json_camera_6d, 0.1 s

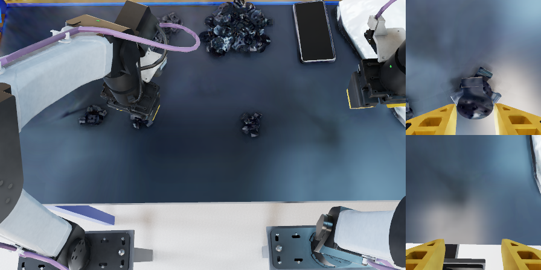R 290 -58 601, 3 33 94, 100 -4 -2, 45. L -127 -53 715, 3 31 95, 93 34 -14, 27. Camera 701, -3 -32 -95
{"right": {"position": [0.290, -0.058, 0.601], "rotation": [-0.029, -0.944, 0.328, 0.999, -0.038, -0.021], "gripper": 0.045}, "left": {"position": [-0.127, -0.053, 0.715], "rotation": [0.362, -0.891, 0.273, 0.931, 0.335, -0.141], "gripper": 0.027}}

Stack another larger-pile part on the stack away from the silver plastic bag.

{"right": {"position": [0.290, -0.058, 0.601], "rotation": [-0.030, -0.944, 0.328, 0.999, -0.039, -0.020], "gripper": 0.045}, "left": {"position": [-0.128, -0.044, 0.728], "rotation": [0.362, -0.883, 0.298, 0.932, 0.334, -0.143], "gripper": 0.021}}
